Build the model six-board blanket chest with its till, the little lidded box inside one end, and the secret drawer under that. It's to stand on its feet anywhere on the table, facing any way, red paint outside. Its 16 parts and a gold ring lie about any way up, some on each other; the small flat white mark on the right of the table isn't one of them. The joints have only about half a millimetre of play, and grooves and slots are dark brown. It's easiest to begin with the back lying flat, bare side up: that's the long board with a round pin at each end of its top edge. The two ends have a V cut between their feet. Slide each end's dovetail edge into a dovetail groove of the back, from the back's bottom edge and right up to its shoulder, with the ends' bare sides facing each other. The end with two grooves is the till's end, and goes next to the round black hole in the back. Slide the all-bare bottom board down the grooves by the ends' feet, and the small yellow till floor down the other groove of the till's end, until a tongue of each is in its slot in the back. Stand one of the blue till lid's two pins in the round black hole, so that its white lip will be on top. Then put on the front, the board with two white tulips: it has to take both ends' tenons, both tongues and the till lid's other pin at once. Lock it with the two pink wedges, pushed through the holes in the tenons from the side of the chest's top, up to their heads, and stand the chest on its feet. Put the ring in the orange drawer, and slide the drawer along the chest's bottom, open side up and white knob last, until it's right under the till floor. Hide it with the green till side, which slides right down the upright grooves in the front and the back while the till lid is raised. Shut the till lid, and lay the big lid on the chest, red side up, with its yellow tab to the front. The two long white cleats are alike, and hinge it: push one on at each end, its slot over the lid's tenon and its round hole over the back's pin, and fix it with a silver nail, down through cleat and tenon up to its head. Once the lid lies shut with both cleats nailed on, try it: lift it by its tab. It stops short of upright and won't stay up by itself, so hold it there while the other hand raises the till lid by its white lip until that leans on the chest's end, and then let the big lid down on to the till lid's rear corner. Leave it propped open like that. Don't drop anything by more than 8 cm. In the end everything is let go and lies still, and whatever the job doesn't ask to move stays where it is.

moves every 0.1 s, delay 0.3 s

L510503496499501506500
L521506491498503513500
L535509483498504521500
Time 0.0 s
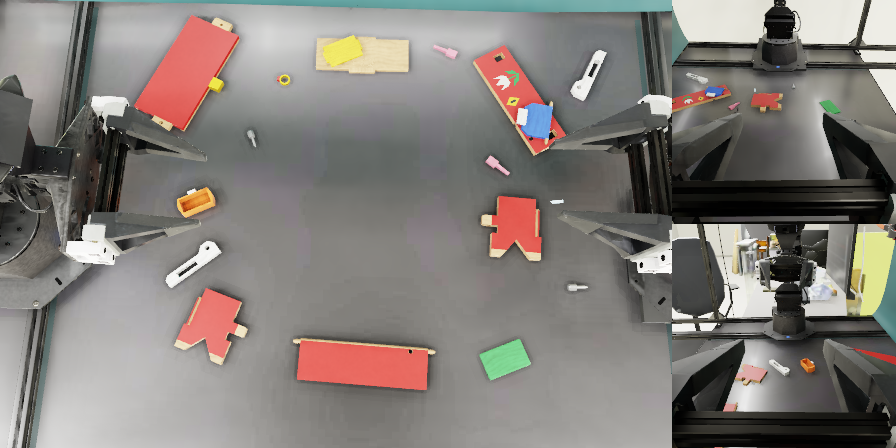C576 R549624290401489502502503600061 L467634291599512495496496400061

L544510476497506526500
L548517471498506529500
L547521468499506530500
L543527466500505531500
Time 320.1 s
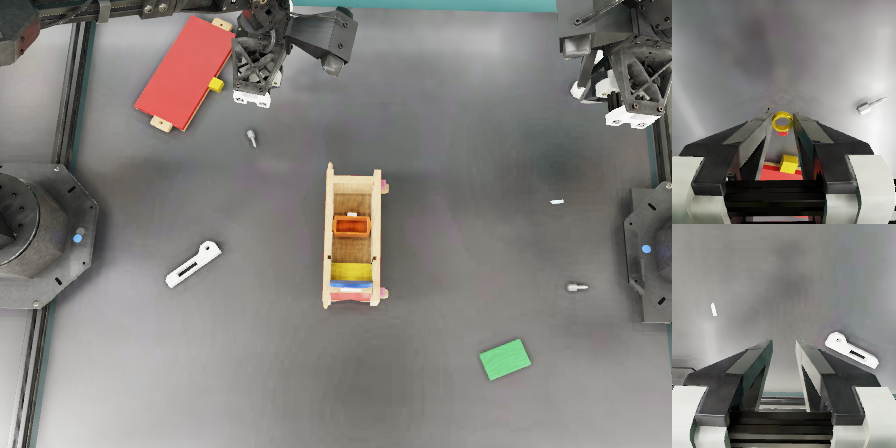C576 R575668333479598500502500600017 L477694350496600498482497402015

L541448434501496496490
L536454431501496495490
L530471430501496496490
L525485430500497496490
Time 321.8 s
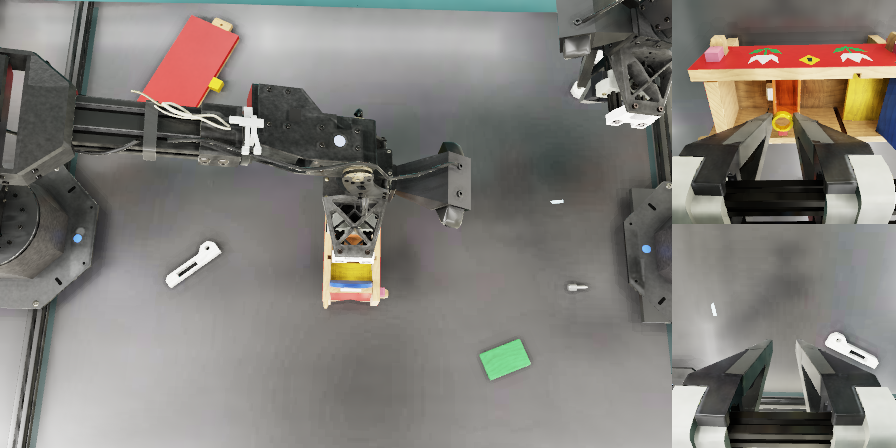C576 R575668333479598500502500600017 L504680297499600500497500400015

L501496499
L502495500
L501496500
L501496500
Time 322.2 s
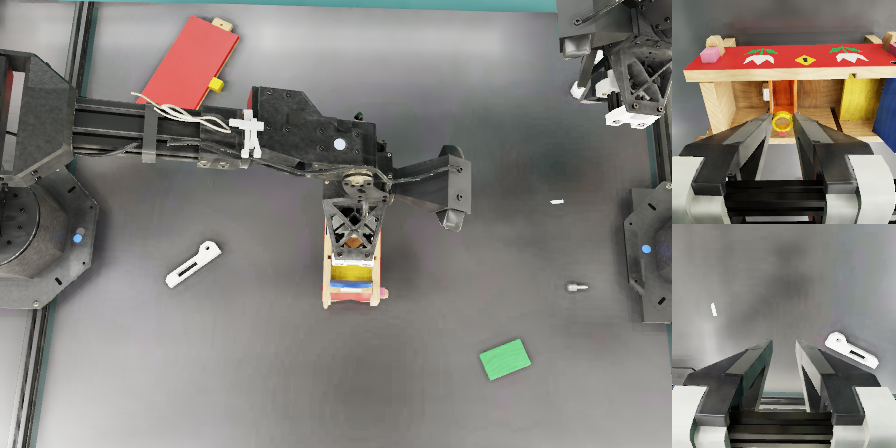C576 R575668333479598500502500600017 L504680296499600500496500400015

L501497500
L501497500
L501498500
hold
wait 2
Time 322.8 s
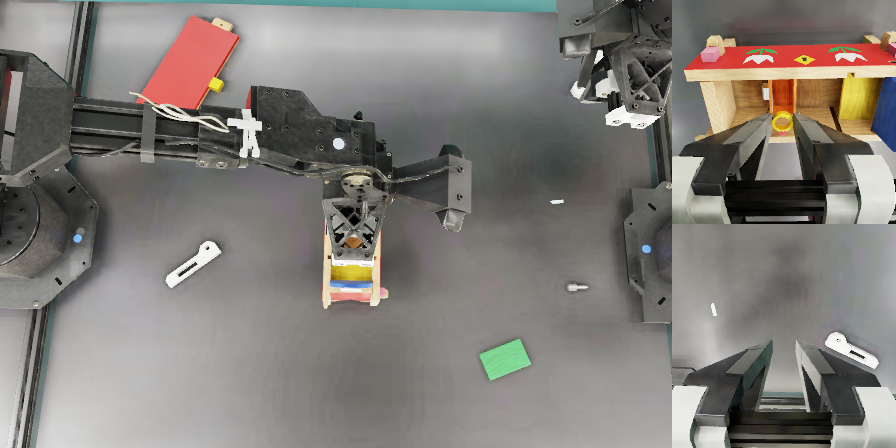C576 R575668333479598500502500600017 L504680296500600500496500400015

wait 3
L500503500
L500506500
L500507500
L499511501
L498513501
L497515501
L497517501
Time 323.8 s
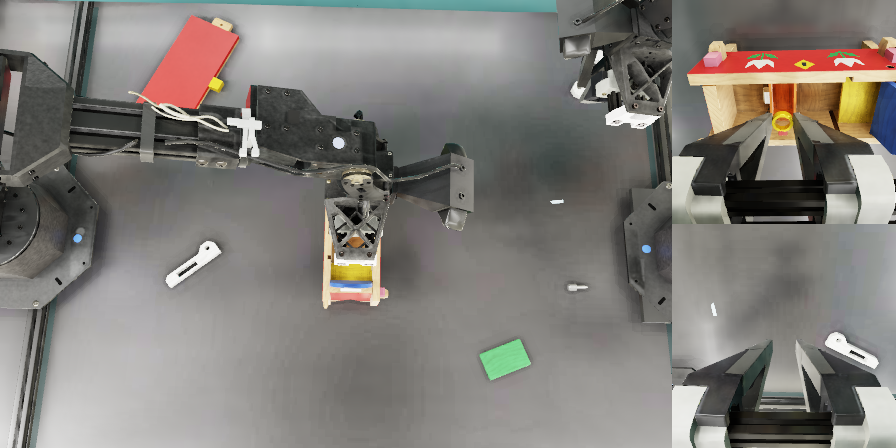C576 R575668333479598500502500600017 L505680296501600500496500400015

L496518501
L495518501500499503490
L495520501500499503490
L496521501500500503490
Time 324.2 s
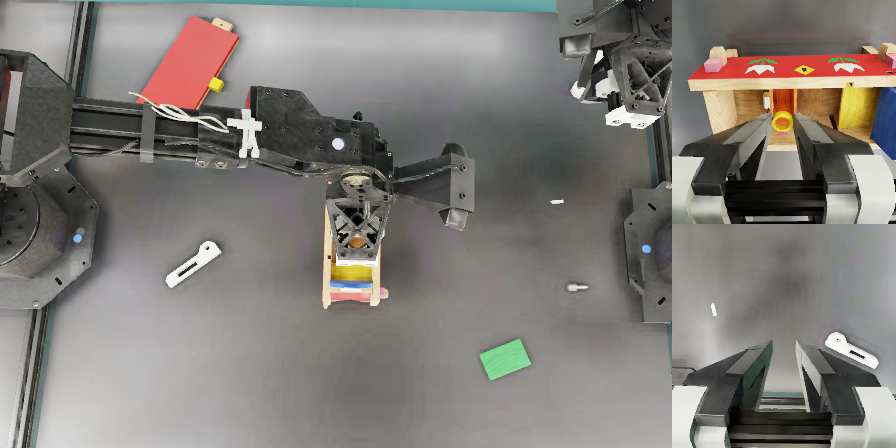C576 R575668333479598500502500600017 L506680296503600500496500400015

L496522500500500504490
L495523500500500504490
L494523501500500504490
L494523501500500504490
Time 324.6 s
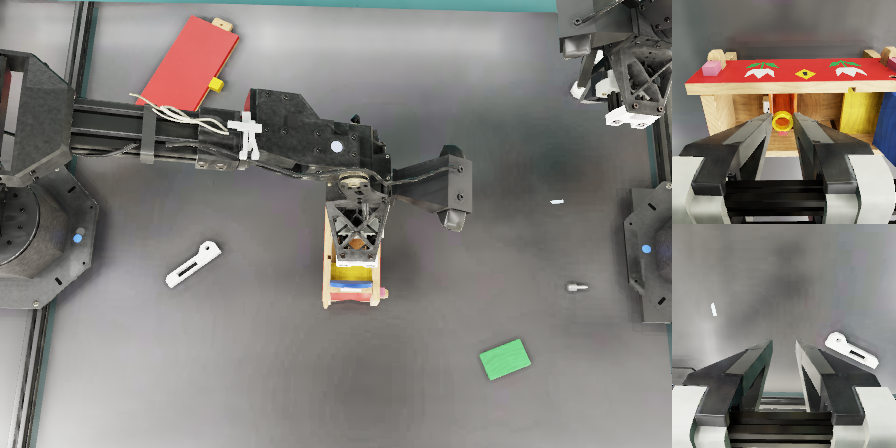C576 R575668333479598500502500600017 L506682296504600500497500400015

L495520501500500504490
L495518501500500504490
L494517500500500504490
L494516501500500504490
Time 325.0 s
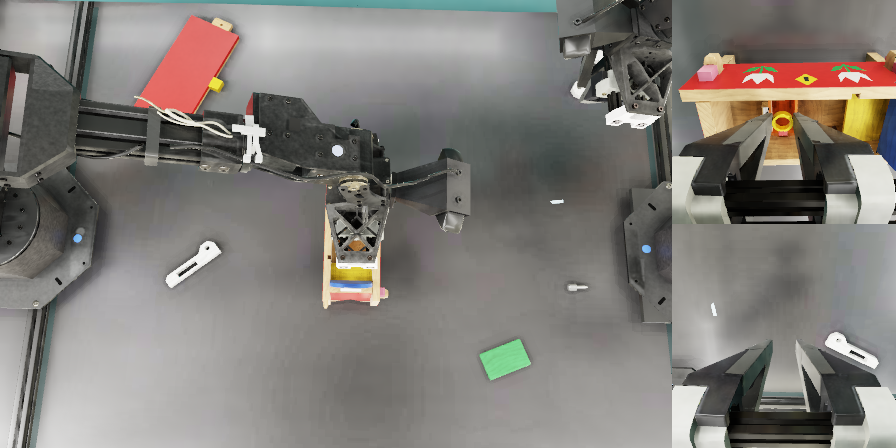C576 R575668333479598500502500600017 L506684296504600500497500400015

L494515501500500504490
L495515501500500504490
L496512501500500504490
L497507501
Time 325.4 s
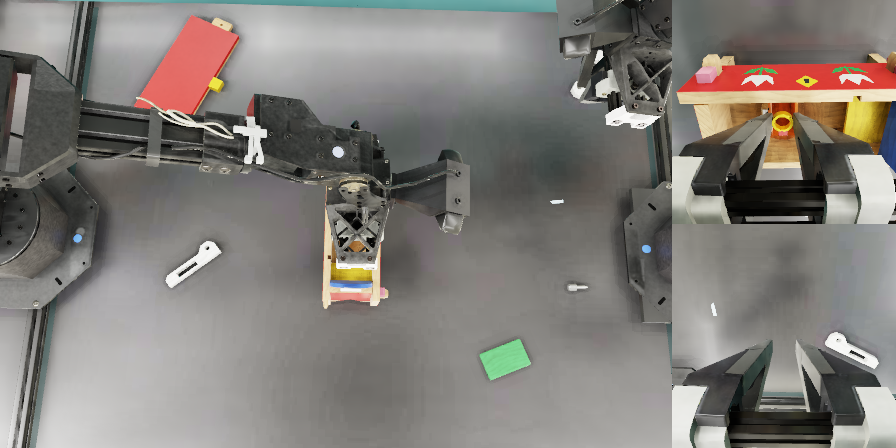C576 R575668333479598500502500600017 L506685296504600500497500400015

L498504501
hold
hold
hold
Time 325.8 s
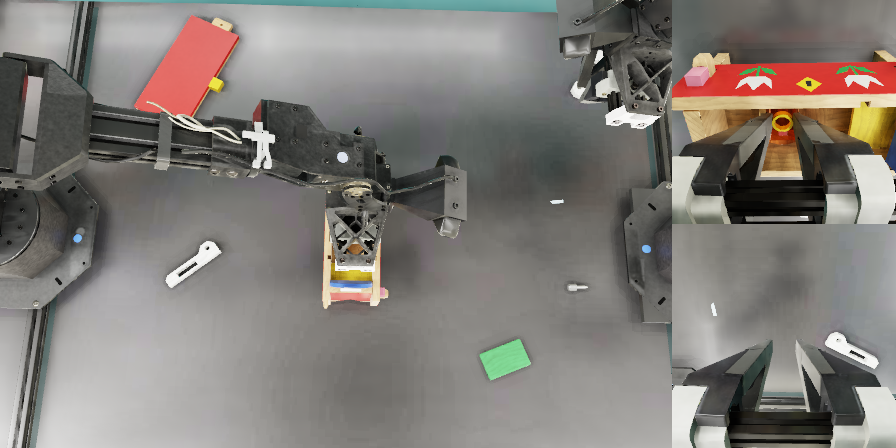C576 R575668333479598500502500600017 L505688296501600500497500400015

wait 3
L500499500500500499514
L500499500500500499510
L500500500500500500507
hold
hold
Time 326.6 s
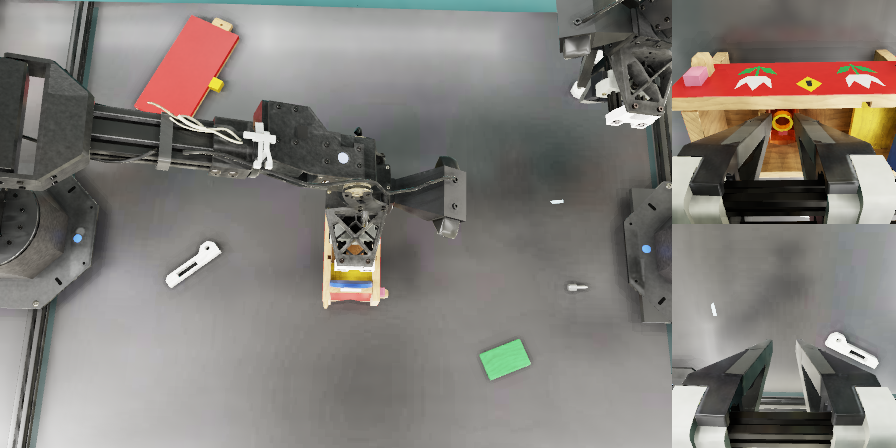C576 R575668333479598500502500600017 L505689296500600500497500400016

hold
L500493500
L500486500
L500479500
L503473501
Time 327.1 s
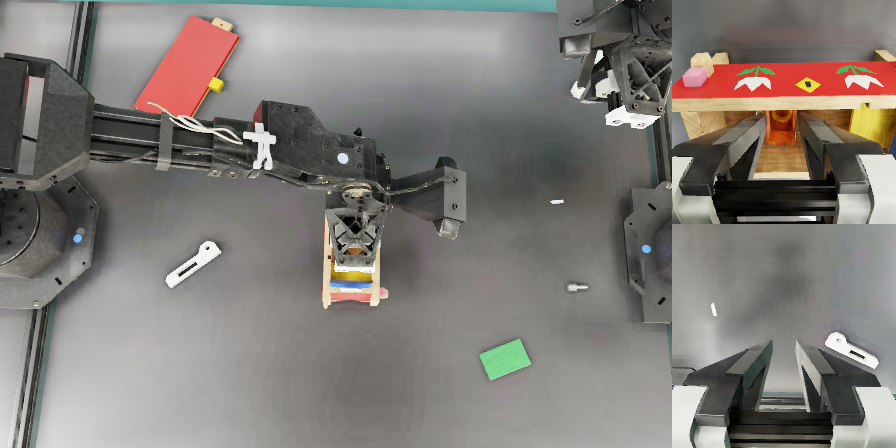C576 R575668333479598500502500600017 L505689296500600499497499400023

L505467501501496497500
L505464501501492496500
L504460504502480496500
L504456505502470496500
